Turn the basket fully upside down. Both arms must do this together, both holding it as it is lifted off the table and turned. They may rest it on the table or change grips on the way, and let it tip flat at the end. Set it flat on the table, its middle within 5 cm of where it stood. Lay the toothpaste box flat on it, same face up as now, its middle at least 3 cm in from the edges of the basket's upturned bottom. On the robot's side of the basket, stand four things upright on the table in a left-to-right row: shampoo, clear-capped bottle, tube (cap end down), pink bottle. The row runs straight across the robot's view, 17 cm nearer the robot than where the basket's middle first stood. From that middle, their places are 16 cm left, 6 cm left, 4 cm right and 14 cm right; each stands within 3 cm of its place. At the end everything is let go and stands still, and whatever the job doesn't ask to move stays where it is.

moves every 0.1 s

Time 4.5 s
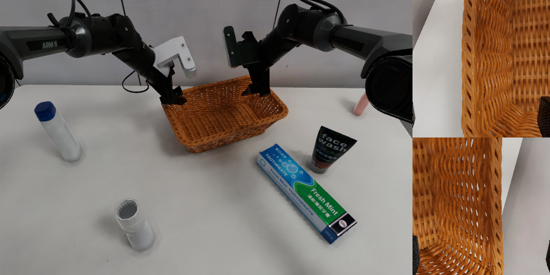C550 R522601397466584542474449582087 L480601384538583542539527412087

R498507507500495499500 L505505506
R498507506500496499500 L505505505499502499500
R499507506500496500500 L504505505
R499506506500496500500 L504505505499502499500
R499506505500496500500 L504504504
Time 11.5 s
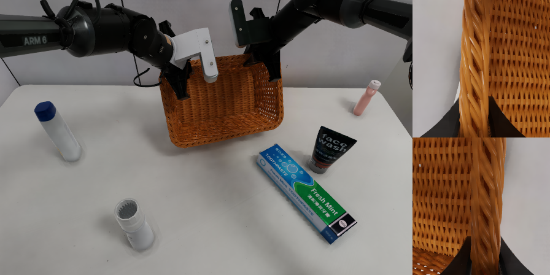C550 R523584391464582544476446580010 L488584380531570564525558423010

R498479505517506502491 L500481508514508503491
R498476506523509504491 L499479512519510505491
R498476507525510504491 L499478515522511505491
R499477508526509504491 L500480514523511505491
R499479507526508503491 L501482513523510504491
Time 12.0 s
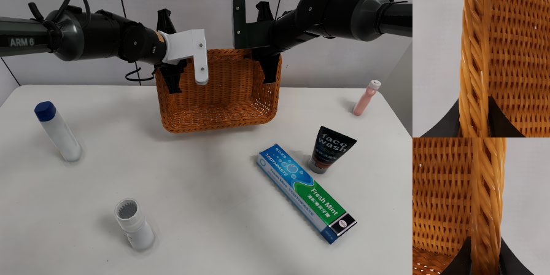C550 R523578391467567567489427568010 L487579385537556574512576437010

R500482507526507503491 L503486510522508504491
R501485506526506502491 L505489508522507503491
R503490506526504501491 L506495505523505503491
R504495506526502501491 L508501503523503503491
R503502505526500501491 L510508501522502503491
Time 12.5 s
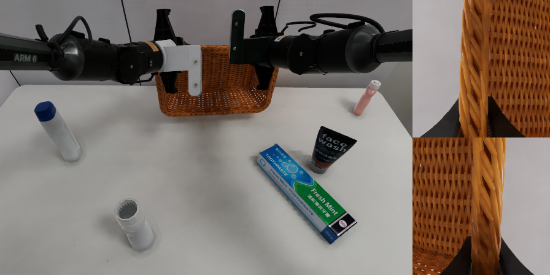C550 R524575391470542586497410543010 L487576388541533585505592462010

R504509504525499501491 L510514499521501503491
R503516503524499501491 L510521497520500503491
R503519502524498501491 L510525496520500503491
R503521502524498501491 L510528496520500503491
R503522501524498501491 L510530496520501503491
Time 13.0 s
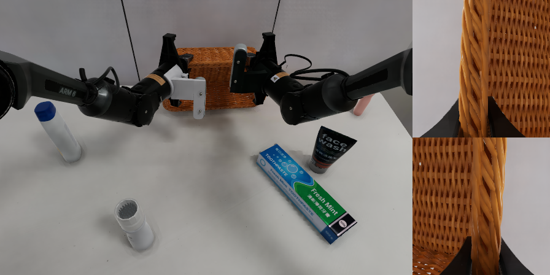C550 R525583392469514594501401514010 L488583389538508592501600491010

R502517500518499500491 L508525496514501502491
R501512498510499499491 L508520495507502501491
R501514489503499498491 L508522487
R502517481 L509524479496503500491
R503521473496499497507 L510527471493503500507
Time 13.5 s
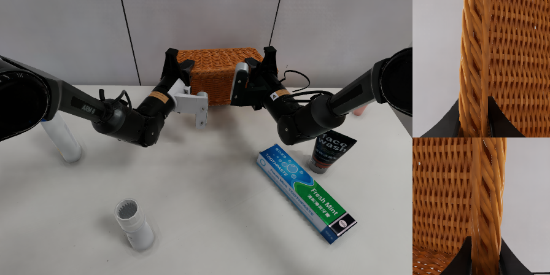C550 R525585390468499595502400500010 L489585386537496593500600505010

R503524468493499497500 L511531466489503500500
R504530466488499497514 L511536465485503500514
R504535466485500497500 L510540466483503501500
R503537468482499497500 L506542470482503501500
R502535470481499497496 L499539476481500500496
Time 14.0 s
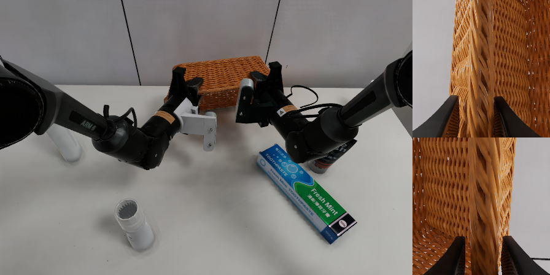C550 R528589381469507595499400507024 L494590374541504591503600494023

R501535472478499497535 L496539480479500500535
R501535473477499497536 L497538482477500500535
R501531476475499497540 L497540483473500500540
R499517480478499499524 L496537485473500500525
R498510483478499499532 L495531487473500500532
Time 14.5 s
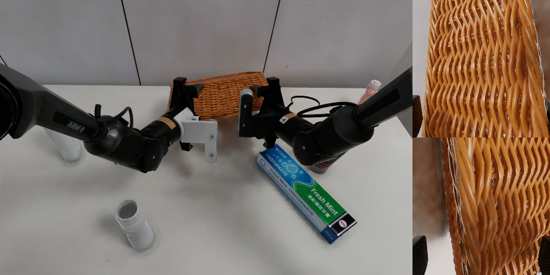C550 R529602372470537588493407537076 L495598367542525587506595470076

R498507485478499499523 L495527488473500499522
R498507485479499499513 L495527487473500500513
R498507485480500499500 L495527486474500500500
R499503483482499499500 L495522486476500500500
R499500482483499498500 L495517485478500500500
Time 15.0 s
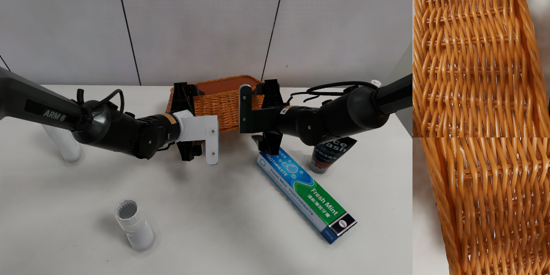C550 R529606366472565571491425565100 L496603360544551574509579439100

R500496481489499499500 L496513484485500500500
R500494481495499500500 L496510483491500501500
R501483481 L495501482494500502500
R500475478 L495495478494500503500
R499462483 L494483483495501503500
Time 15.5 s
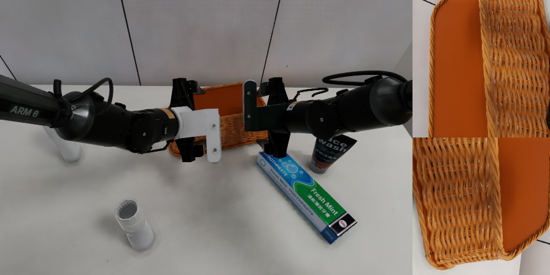C550 R531602360472570566491430571100 L497598355546554571511575435100

R499453489 L493474489495501503500
R499466494 L492487494495501504500
R498480498 L494501497495501504500
R498493499 L495512498495500503500
R498496499 L496516498495501503500
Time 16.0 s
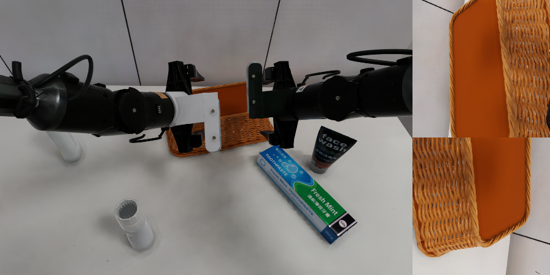C550 R531592358472570565491430571100 L496587353546554571511575435100

R498495499 L496516498495501503500
R498496499 L496516498495501503500
R498495500 L496515498495501503500
R498495499 L496515499495501503500
R498495500 L496515499496501503500
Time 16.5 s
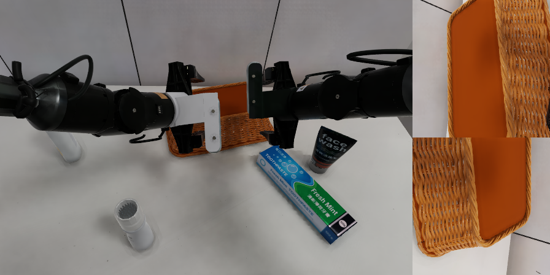C550 R531592358472570565491430571100 L497588352546555570511575434100

R498495500 L496515499496500503500
R498495499 L496514500496500503500
R498495500 L496514500496501503500
R498495500 L496514499496501502500
R498495500 L496514499496500502500
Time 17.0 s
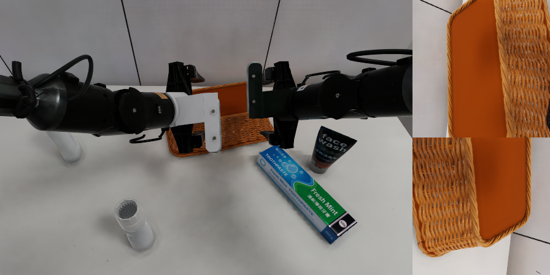C550 R531592358472570565491430571100 L497588352546555570511575434100

R498495500 L496514500496500503500
R498495500 L495515500496500503500
R498495500 L495514500496500503500
R498496499 L496514499496501503500
R498496499 L496514499496501503500
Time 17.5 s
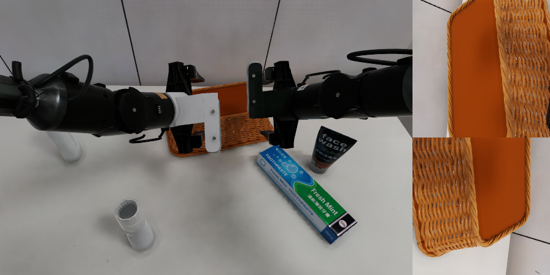C550 R531592358472570565491430571100 L496588352546555570511575434100

R502497494500502503500 L486513498495495499500
R507499488498506505500 L475512496493490495500
R512502481496509508500 L463511495492485492500
R516504477495512511500 L458510495492482491500
R517504476495514512500 L455509495493481490500
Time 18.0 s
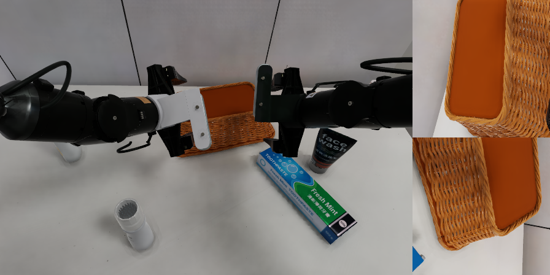C550 R533592352472571564500433574100 L489587350542554573525571434100

R518503476495514512500 L454509495493480489500
R519503477495513511500 L453510495493480488500
R519503478495513511500 L453509495493480487500
R519503478495513511500 L453509495493480487494
R518504478495513511500 L454508494494480487494
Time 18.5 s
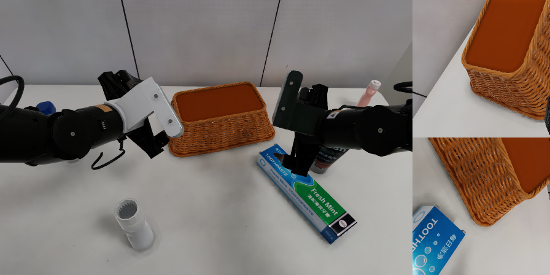C550 R541594342474573563525442577100 L473584348531550581555560442098

R518505478495513511500 L454508494494480488492
R517506478495513511500 L454508494494480487494
R517507478495513511500 L453508494495480487491
R516508479495513511500 L454508493496480487494
R516509480495513511500 L454508493496480487493
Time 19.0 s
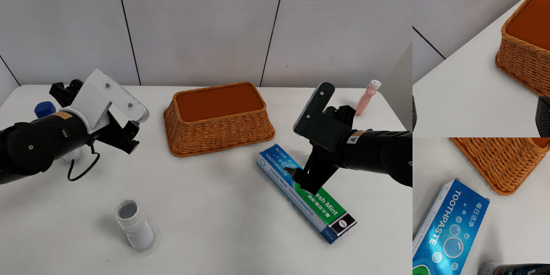C550 R548597332477575562550455574100 L455582345517546587581544461083

R515510480496513511500 L454508493496480487495
R514512481496512512500 L453508493496480487495
R512513481496512512500 L454508492497481487500
R510515483495511513500 L454508492497481487500
R508517484495510513500 L454508493498480487500
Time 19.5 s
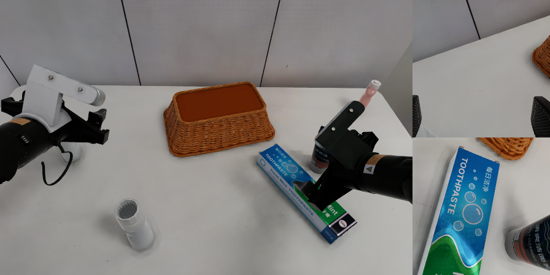C550 R555603325477576561569469565100 L438579342502543590595526485078

R506519487494510514500 L455509493498480487500
R504521488494509513500 L456510493498480487500
R501516491495506510500 L469511495497486491500
R499515492495504509500 L472512496497488493500
R498515494495503508500 L474512496497489494500
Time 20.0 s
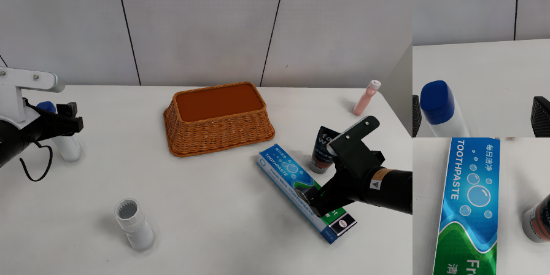C550 R557608322474576559579482558100 L425578341490542590599512505078

R498515493494503508500 L474513496497489494500
R498513493495502507500 L479513496497491496500
R497511494496502506500 L482514498497492496500
R496511494496501506500 L484515499497493497500
R496510494496501506500 L486516499496493497500
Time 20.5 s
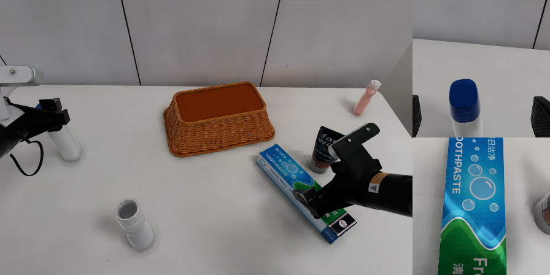C550 R557613322471577557583491555100 L418578341482540590598504518078

R497509494496502506500 L487519499495493498500
R496509494496501505500 L488520499495494498500
R496509494496501505500 L487520500495494498500
R497508495497500504500 L489518500495495499500
R497505495498499503500 L493517499495497500500
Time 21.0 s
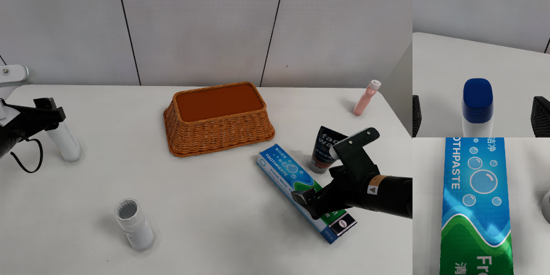C550 R557615321469578554585498552100 L414579341476540588597500526078

R496503495 L495516499495499500500
R496502495 L496515499495499500500
R496502496 L497516499495499501500
R496502496 L498516499495500501500
R496502496 L497516499495500501500
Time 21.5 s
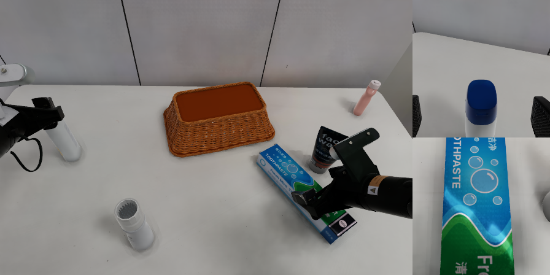C550 R557616321468578554585499552100 L414579341475540588596499527078

R497502496 L497516498494500501500
R496502496 L498516498494500501500
R496502496 L499516499494501502500
R496502496 L498516499494501502500
R496502496 L498516498494500502500
R496502496 L498516498494501502500
R497502496 L498516499494501501500
R498502496 L498516499494500501500
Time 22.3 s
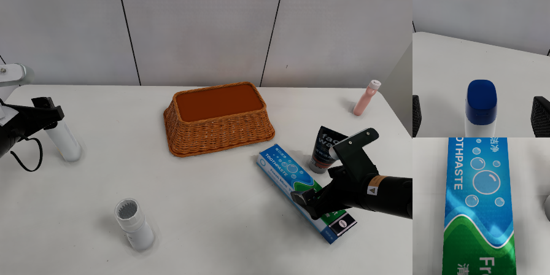C550 R557616321468578554585499552100 L414579341475540588596499528078

R498502496 L499516499494501502500
R499502496 L499516499494501502500
R499502496 L498516499494500501500
R499502496 L498516499494501501500
R499502496 L498516498494501501500
R499502496 L499516498494501502500
R499502496 L499516498494501501500
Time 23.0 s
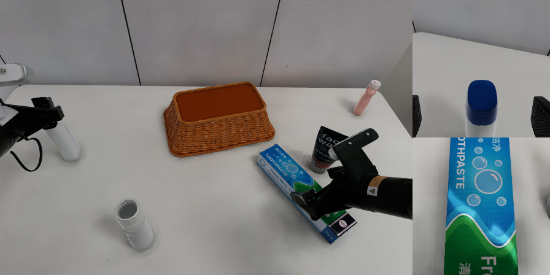C550 R557616321467578554585499553100 L414579341475540588596499528078

R499502497 L499516498494501501500
L498516498494500501500
L499516498494501501500
L499516499494501501500
R499505501 L498524503492500501500
R498509503500500501500 L497532507489500501500
R496514507 L496543513486501501500
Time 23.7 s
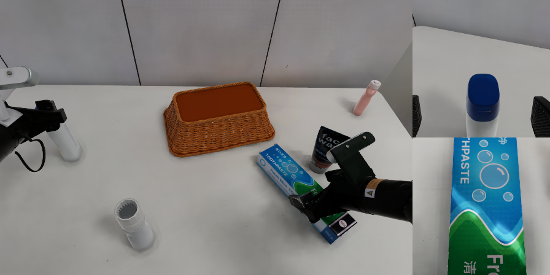C550 R556618320466578552585501553100 L413583342474543586596500528078

R496516510 L495548517485501500500
R498510509 L497540512487501499500
R498507511 L498540511488501499500
R497508512 L497541511487501498500
R497509512 L496542512487502498500
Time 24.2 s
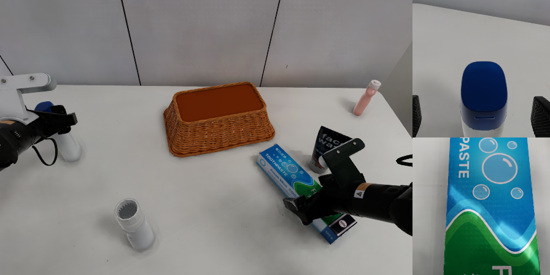C550 R555624322466579551585503553100 L412593348474551582596503528078

R497508512 L496540511488502497500
R498505511 L497534507489502498500
R498504510 L498530504490501498500
R499501509502500499460 L498525500492501499460
R499499507502499499460 L498521498493501499460
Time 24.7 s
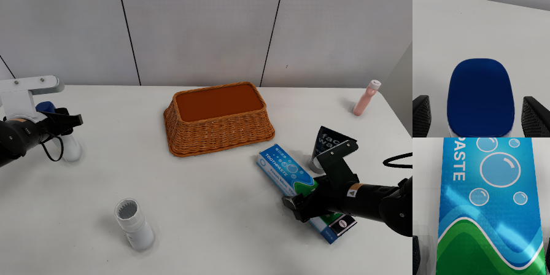C550 R554627323466578552585502553086 L411600352477557579596502527064

R499498506502499499460 L498519496493501499460
R500498505501499499460 L498518496494501500460
R500498505501500499460 L498518496494500500465
R500499505501500499460 L498518495494500499465
R500499505501500499460 L497518495494500499465
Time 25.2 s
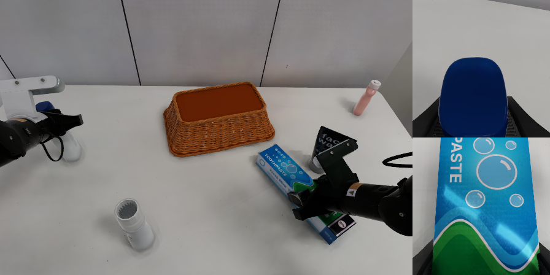C550 R554627324466578552585502553051 L411600353477557579596502527036

R500498505501500499460 L496518495493500499490
R500492505 L497512495494500500490
R500487505 L498506495494500500490
R500476505 L498495495494501500490
R499466506 L497484496495501499490
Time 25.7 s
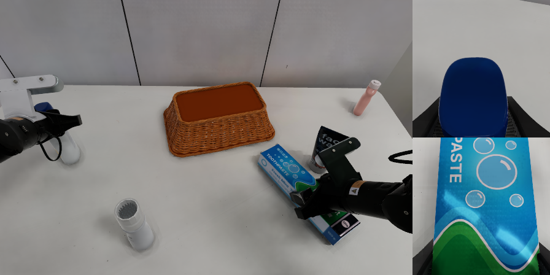C550 R555624323467580550585502552051 L412599351478560577596502526036

R498471508504499500490 L497486499497500500490
R498481509504499500490 L496493501
R498489509504499500490 L495501501
R498491509504499500490 L496504501
R498490510505499500490 L497503502
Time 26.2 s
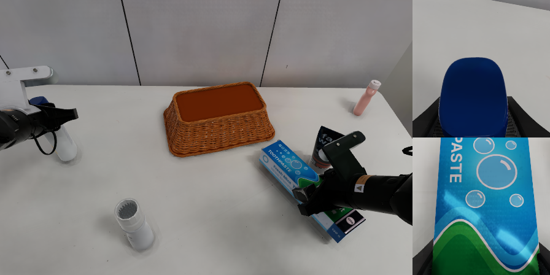C550 R555620322467580550585502552051 L411595351477561576596502527036

R498490510505499500490 L497503502
R498490510505500501490 L497503502
R497490510504500501490 L497503502
R497490510504500501490 L497503502
R498490510505500501490 L497503501
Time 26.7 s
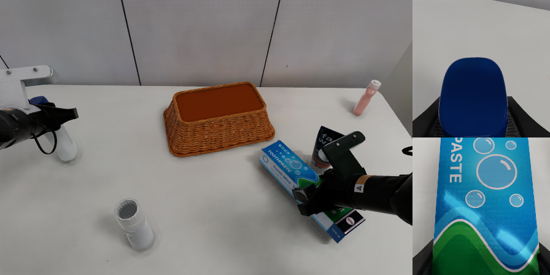C550 R555620322467580550585502552051 L411595351477561576596502527036

R498490511505499500490 L498503501
R498490511505499500490 L498503501
R498490511505500500490 L498503501
R498490510505499500490 L498503501
R498490510505499500490 L498503501
R498490511505500500490 L498503501
R499490511505500501490 L498503501
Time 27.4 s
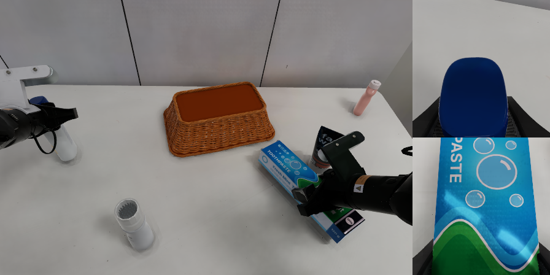C550 R554620322467580550585502552051 L411595351478561576596502527036

R499490510505500500490 L499503501
R499490510505500500490 L499503501
R498490510505500501490 L500503500
R499490510505500501490 L500503500
R499480510505499501490 L504499499499503500490
R498470510505499501490 L508496498499505500490
R498461510505501501490 L516494496500507500490
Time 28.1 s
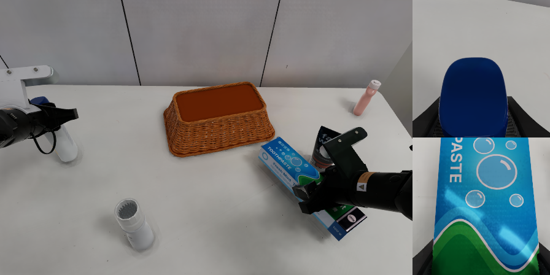C550 R554616322466580550585502553051 L412595351480562576597502525036

R499457510505503500490 L522492494501509500490
R495454515507506499490 L527494492502510500490
R491453520509508498490 L530498489500511500490
R490456522510508498490 L527500490500509500490
R484462528507507499490 L527500490500509499490
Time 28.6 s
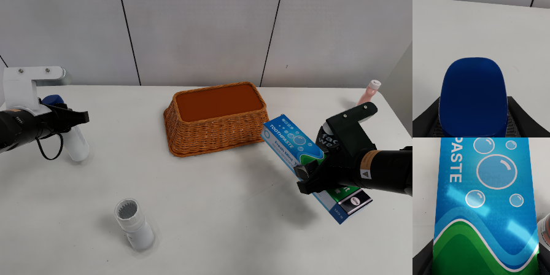C550 R552603326473577557588496547051 L422593349489560579599502512036

R479467533504506500490 L528500489500509499490
R477471533503504501490 L527500490500508499490
R474477535502502501490 L528501489500509500490
R472482536 L528502489500509500490
R473484534501499501490 L525502489500508499490
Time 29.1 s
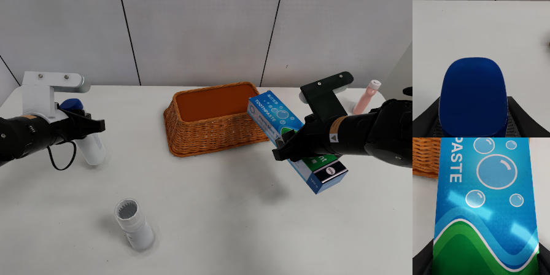C550 R543597337476577559590494544051 L432592346498560580600502501036

R472485535501496500490 L526501490500509499490
R470486536501494499490 L528500490500509499490
R472487534501493499490 L526500490500509499490
R470487534501491499490 L528502489500509499490
R468486535501489498490 L529503488500510499490
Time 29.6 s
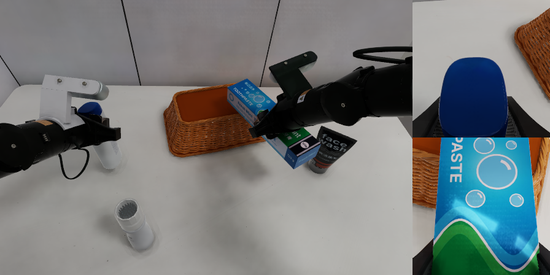C550 R533596351474580554586493551051 L444592343510560580599500487036

R471486531501489498490 L526502489500509500490
R470485532500486498490 L528503489500509500490
R469486534499483497490 L532504488500510500490
R475486526500486499490 L524504491500508500490
R477486525500485500490 L525505491500508500490
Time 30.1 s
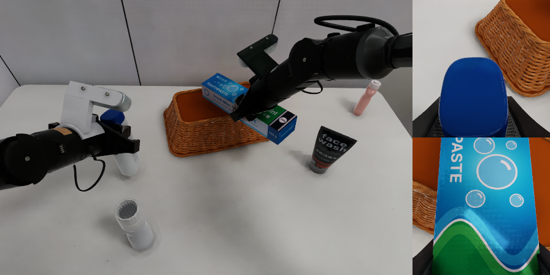C550 R522597362469584544573492568051 L455592339521560577597500474036

R478486526499483501490 L527506491500508500490
R475486529499479502490 L531508490500509500490
R475486528499477504490 L531509492500509500490
R475486525500476506490 L527510495501507501490
R476487523500476508490 L523511496501506501490
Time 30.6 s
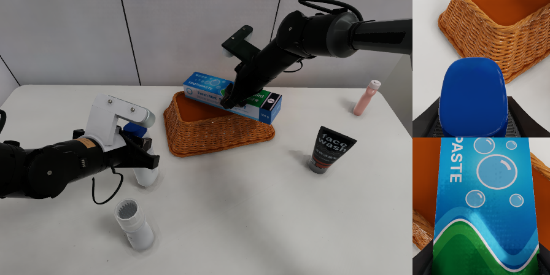C550 R514599372457586528552498586051 L466596335529562573593501462036

R477489521502476509490 L515514498501503501490
R478491520503477511490 L509515500501501501490
R482497515504480510490 L505514501
R486502511504484509490 L503513501
R490502506504490507490 L501513500
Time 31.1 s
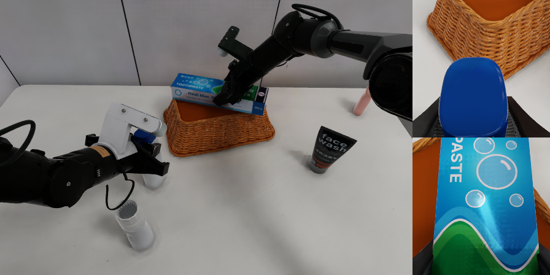C550 R508603380442580516529501596051 L469600336530560574592502461036

R492503502503494505490 L500515498
R494503500501496503490 L499518495
R495504499501497501490 L498520494497500501490
R496503499501498501533 L497519493496500502528
R496502499501498501533 L496519491495500502528
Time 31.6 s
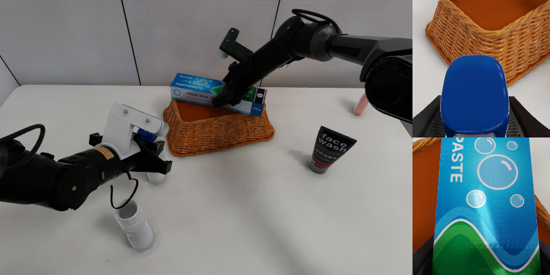C550 R507605380440578516526500596066 L470601338531557576592502461049

R496502498501498501527 L495519490494500503524
R496498498500498501507 L496516491495500502505
R495495498 L496515491495501502500
R495494499 L496515491495501502500
R495493499 L496515491495500503500
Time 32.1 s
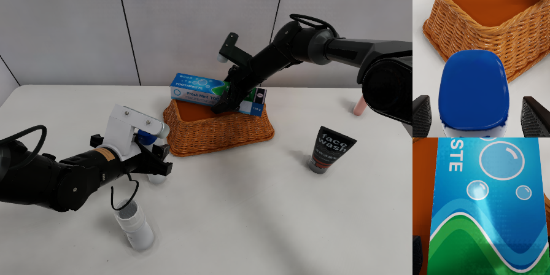C550 R508607380440579515526501597083 L471601337532557576592502460063

R497487498 L493507486498500502500
R499482498 L490498481500499502500
R502477497 L488485475503500500500
R504471497 L487476475505499499500
R505469497 L487477477506499498500
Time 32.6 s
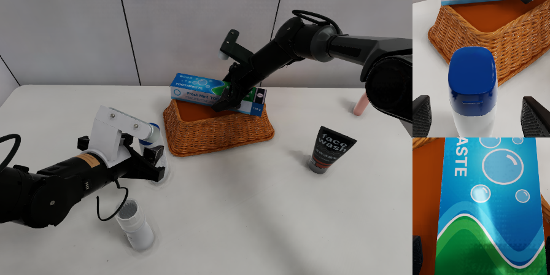C550 R508605380440579515525501597083 L469595332532553578592502460063

R509464496 L486471473506500497500
R512459495 L484464468507501495500
R509466496 L487476475504501497500
R504475497 L491496484
R500483498 L496510491497500502500
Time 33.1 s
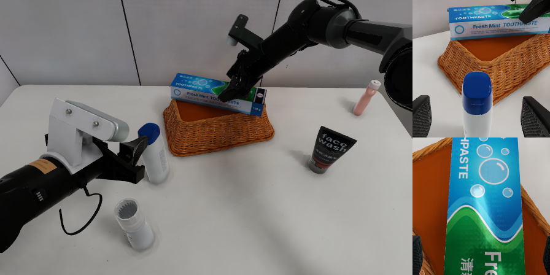C550 R512596379440578515526501597083 L465580325536540584592501461063

R499487498 L498513493496501503500
R499486499 L497513494496501503500
R499487498 L497513494496500502500
R499486499 L497513494496500502500
R498487499 L496512495496500502500
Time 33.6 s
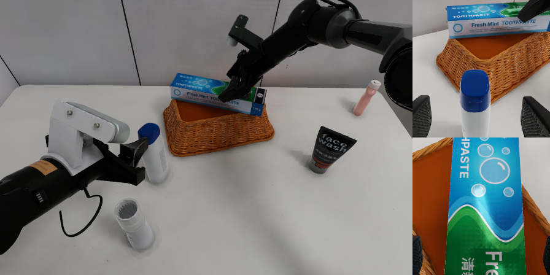C550 R512596379440578515525501597083 L465580324536541584592501460063

R498487499 L497512495497500502500
R499487499 L497512495497501502500
R499487499 L497512495496500502500
R499487499 L497512495496500502500
R498486499 L497512495497500503500
R498486499 L497512495497500502500
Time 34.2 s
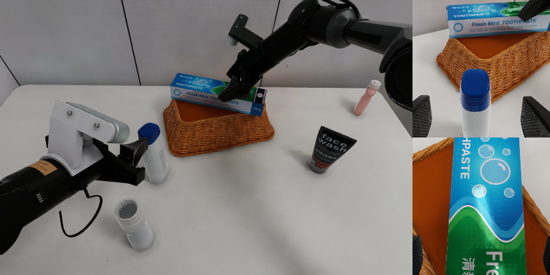C550 R512596379440578515525501597083 L465580324536541584592501461063

R499488499 L497512495497501502500
R499490499 L497511495497501502500
R499490499 L497512495497500502500
R499491499 L497512495497500502500
R499491499 L496512495497500502500
R499491499 L496511496497500502500
R499491499 L496511496497500502500
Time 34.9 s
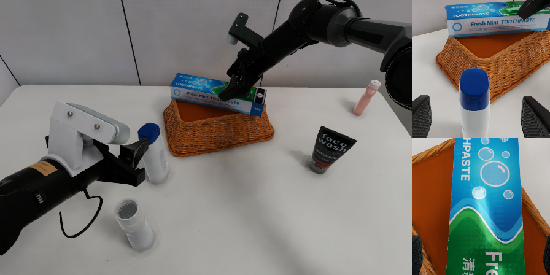C550 R511595379440578515525501597083 L465580324536541584592501460063

R499491499 L496511496497500502500
R499492499 L497511495497500502500
R499495500 L497511495497500502500
R499497500 L496511496497500502500
L496511496497500502500
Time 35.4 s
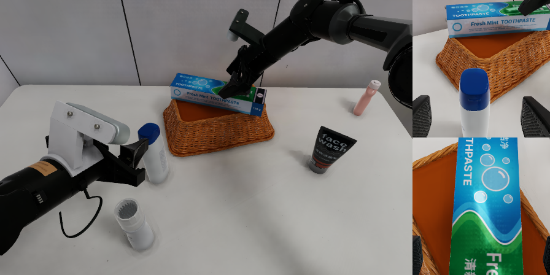C550 R511593379439578515524500597083 L465580324536541584592501460063

L496511496497500502500
L497511495497500502500
R506494497499501499500 L497511495497500502500
R511487494498502497500 L496511496497500502500
R523488486496504493500 L496511496497500502500
R534493480494505490500 L496511496497500502500
R534500480494504490500 L497511495497500502500
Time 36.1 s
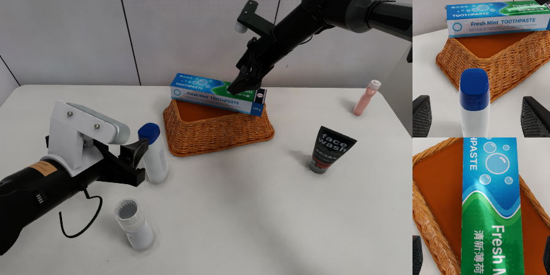C550 R517587376444581516527500596083 L465580324536541584592501460063

R536504479493505489500 L497511495497500502500
R537506478493505489500 L496511496497500502500
R538506477493505489500 L496511496497500502500
R539506476493505488495 L496511496497500502500
R540506476493506488495 L497511495497500502500
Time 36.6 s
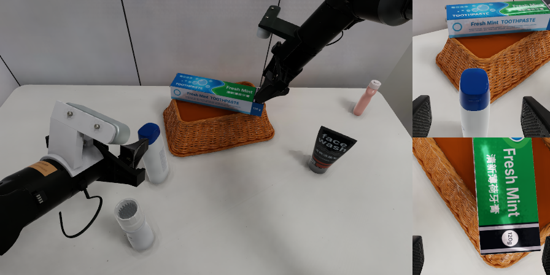C550 R533587366458590512534503594080 L465580324536541584592501460063

R539506476493506488500 L497511495497500502500
R540506476493506488495 L496511496497500502500
R540507475493506487495 L496511496497500502500
R539507476493506488500 L496511496497500502500
R540507476494506488500 L497511495497500502500
